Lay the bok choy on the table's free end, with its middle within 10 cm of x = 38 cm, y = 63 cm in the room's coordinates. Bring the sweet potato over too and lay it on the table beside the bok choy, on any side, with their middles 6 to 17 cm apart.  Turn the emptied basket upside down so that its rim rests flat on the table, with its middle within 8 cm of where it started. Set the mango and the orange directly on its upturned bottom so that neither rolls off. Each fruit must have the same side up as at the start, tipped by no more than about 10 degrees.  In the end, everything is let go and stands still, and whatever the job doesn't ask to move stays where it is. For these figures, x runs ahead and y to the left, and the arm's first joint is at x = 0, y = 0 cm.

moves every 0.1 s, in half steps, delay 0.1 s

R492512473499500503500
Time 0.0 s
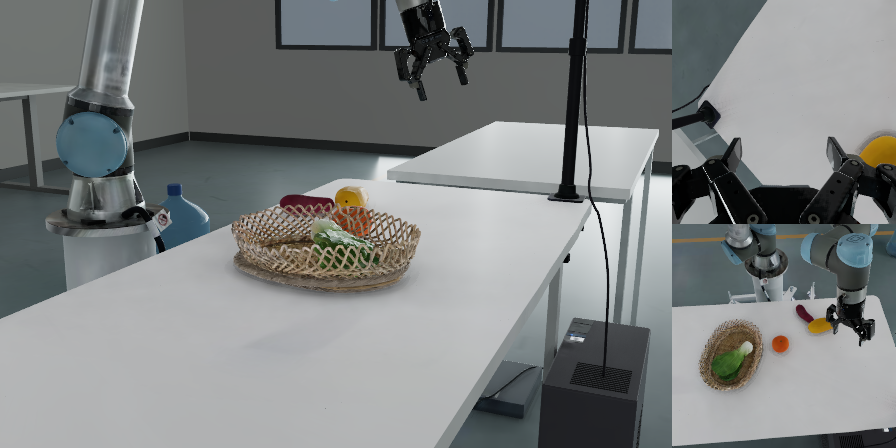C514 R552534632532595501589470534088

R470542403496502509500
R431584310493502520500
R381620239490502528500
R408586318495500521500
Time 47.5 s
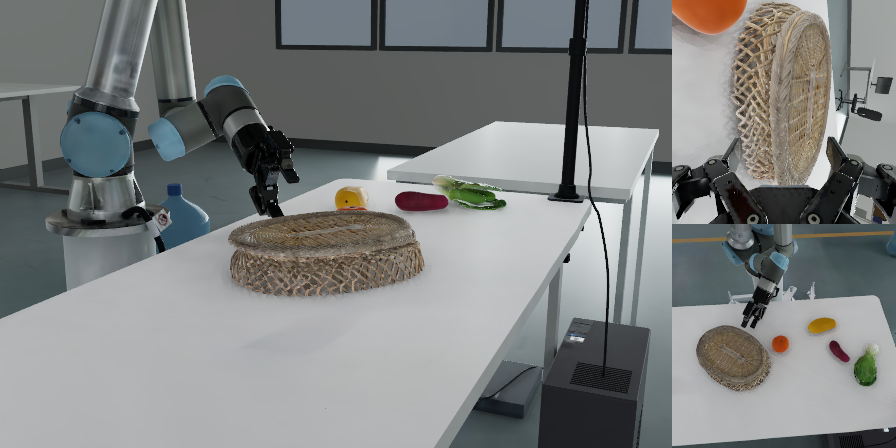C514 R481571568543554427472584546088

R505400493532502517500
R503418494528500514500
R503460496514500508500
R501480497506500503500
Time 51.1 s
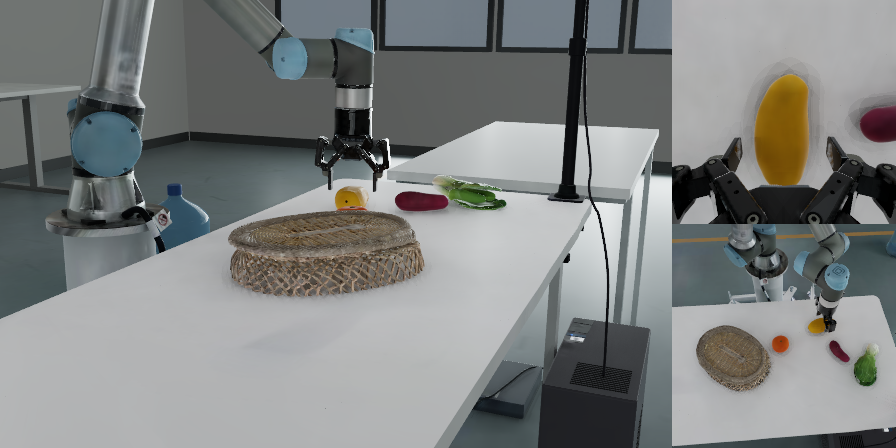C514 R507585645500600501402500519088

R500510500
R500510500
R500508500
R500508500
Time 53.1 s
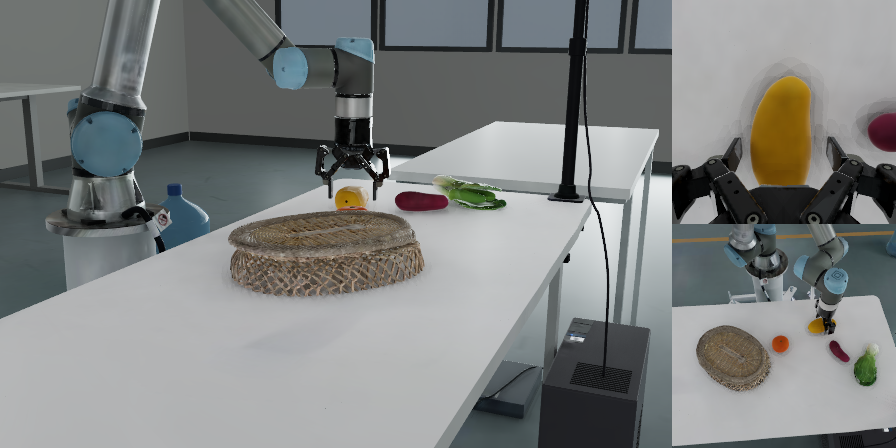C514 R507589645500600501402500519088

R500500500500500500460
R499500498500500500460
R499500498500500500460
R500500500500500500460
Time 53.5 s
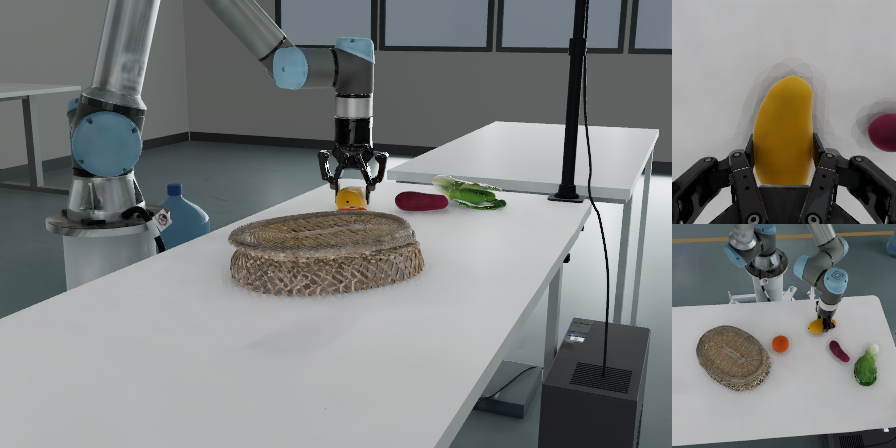C514 R507589645500600501402500519058

R500500500500500500460
R500500500500500500460
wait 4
R500478500
R500456500
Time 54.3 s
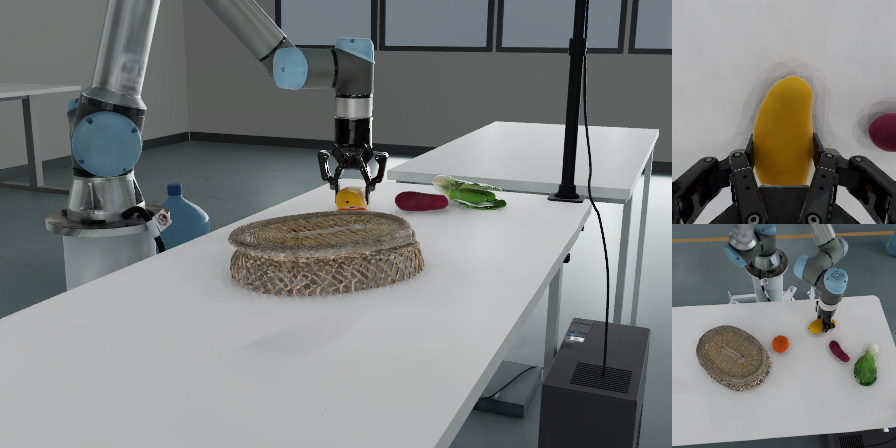C514 R507589645500600501402500519058

R500422500499502498490
R501404502
R503408501
R503426501
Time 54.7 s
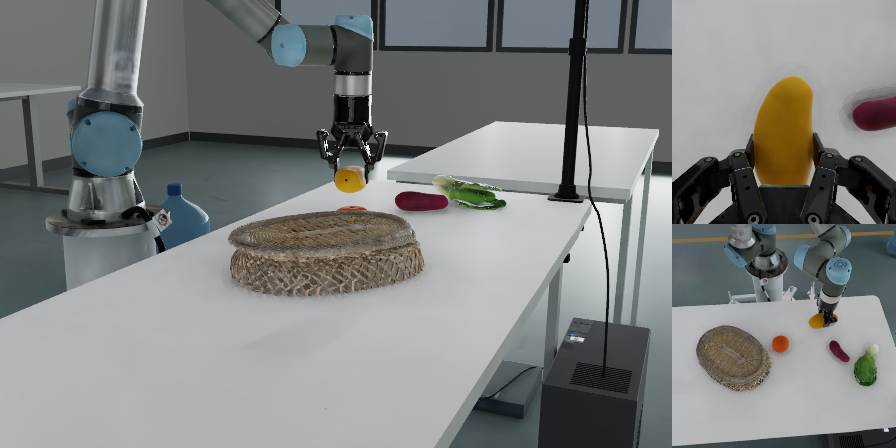C514 R507576645500600500402500520058

R502460499
R500480500
hold
hold
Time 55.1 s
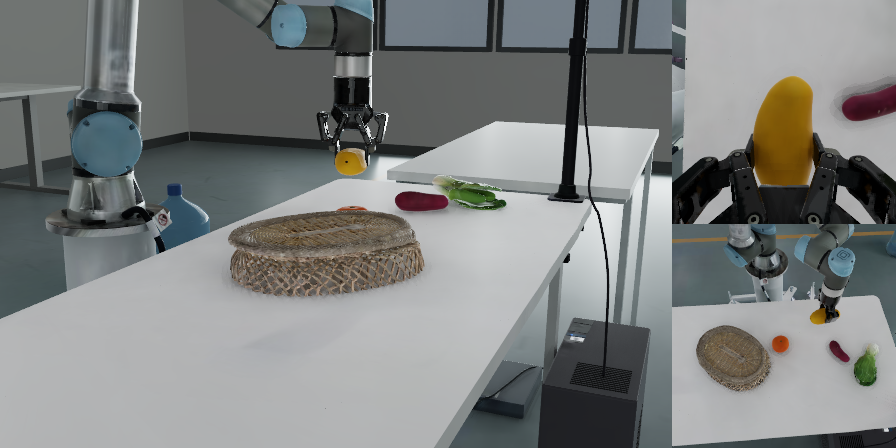C514 R507569645500600500402500520058

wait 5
R502500495
R506500478498498501490
R512498455498494501490
R516498430498492501490
R517500406500488500490
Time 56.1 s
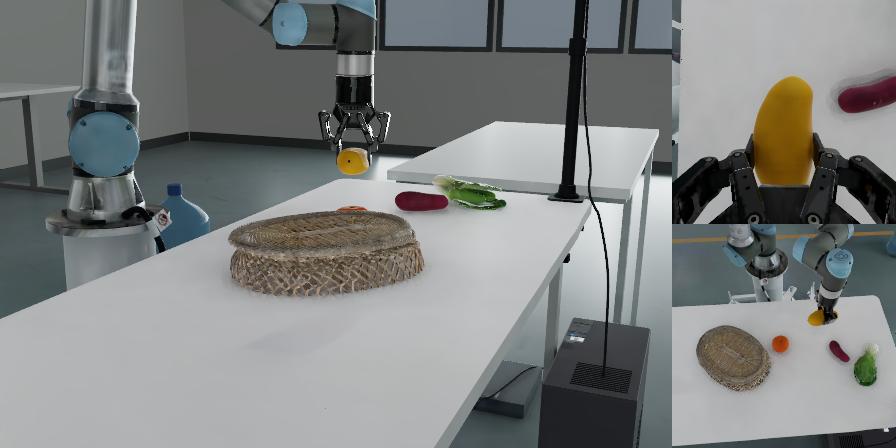C514 R508569640500600499402500518058

R516500387500486500490
R513500368500484500490
R508498355500484500490
R498498342500482500490
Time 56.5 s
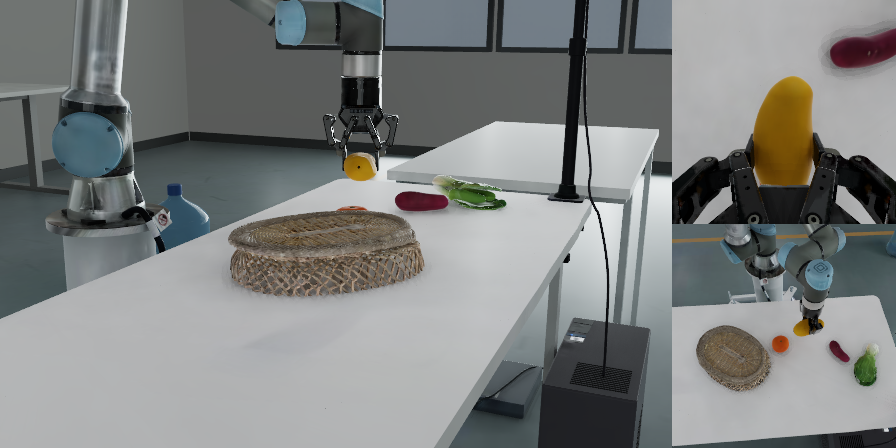C514 R511568619500600499400501509058

R489498333501482502490
R477500328501480502490
R467500327501480502490
R456500331500480500490
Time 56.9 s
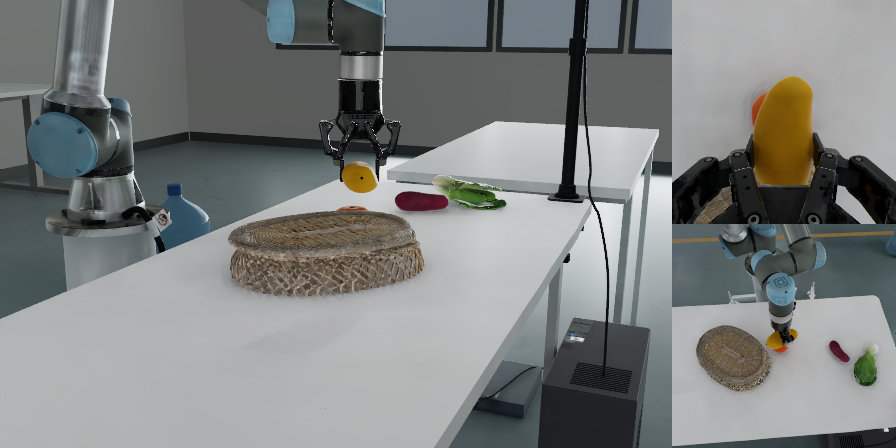C514 R509567589500600500400500497058

R449500334500482500490
R440502344500484500490
R436502357500484500490
R437502375500484500490
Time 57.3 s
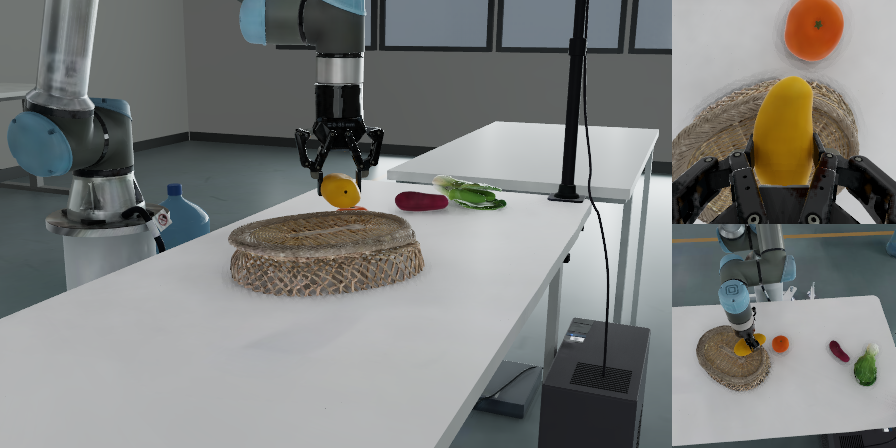C514 R499567560500600500401500486058

R439500392501486502490
R448502412501490502490
R458502436500494500490
R475504461
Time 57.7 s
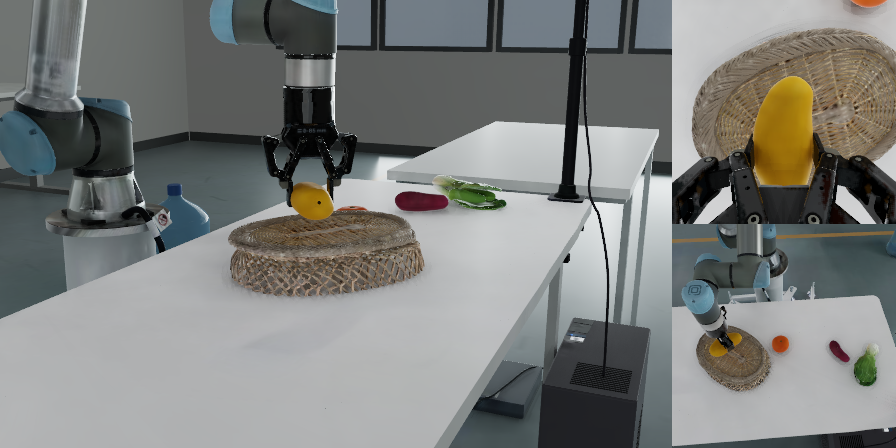C514 R489567541500600500402500478058

R489502483
R495504496
hold
hold
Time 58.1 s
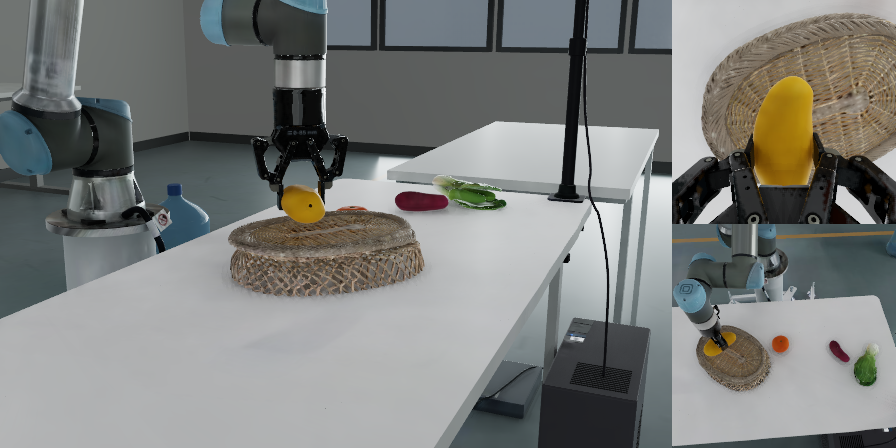C514 R487567538501600500403500477058

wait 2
R499506498501498502490
R499510498
R500510500
R500508500
R500508500
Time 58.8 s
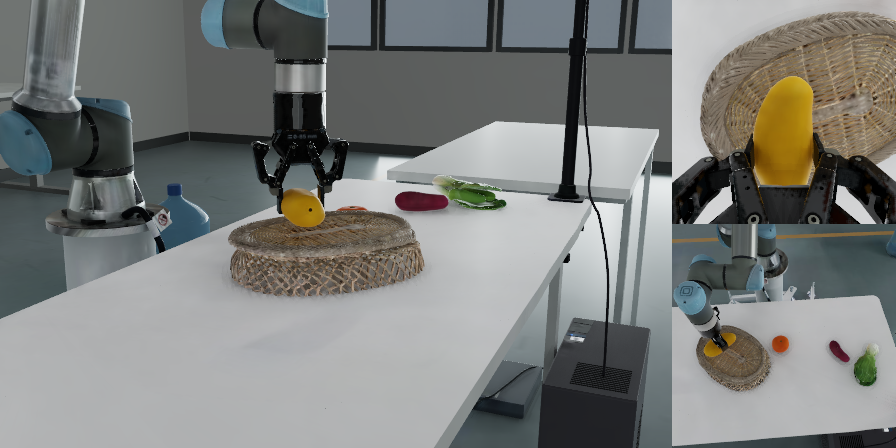C514 R486568537500600500403500476058

R500510500
R500508500
R500508500
R500506500
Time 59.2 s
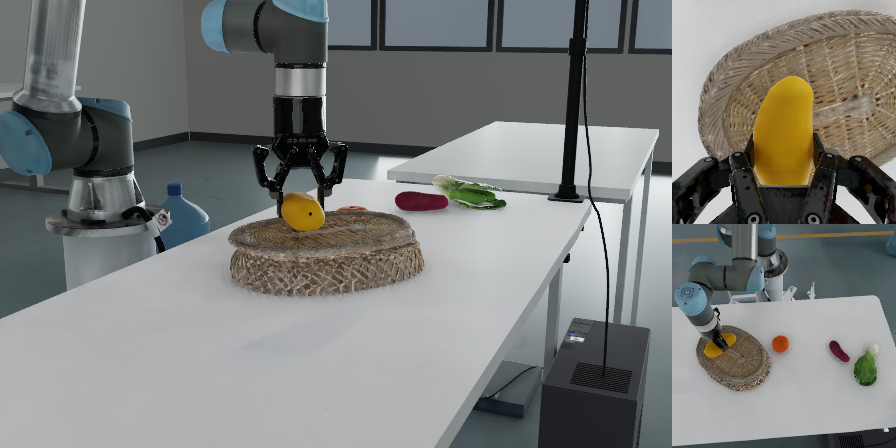C514 R486570537500600500403500476058

R500508500
R500506500
R500506500
R500506500
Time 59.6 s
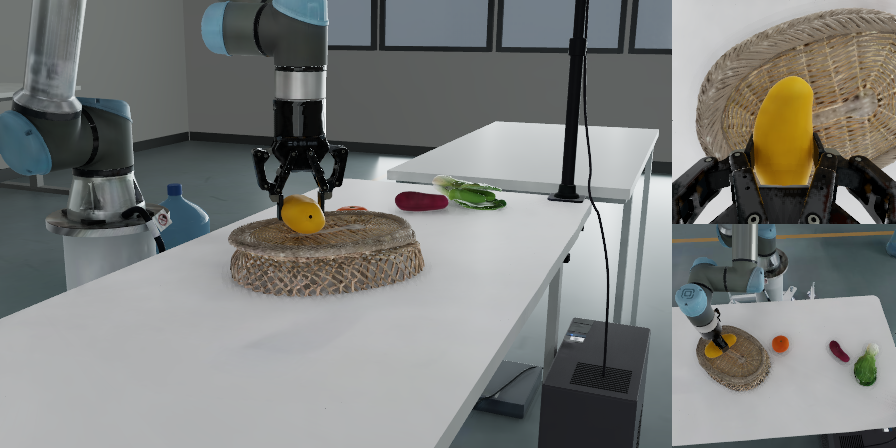C514 R486571537500600500403500476058

R500508500
R500506500
R500506500
R500506500
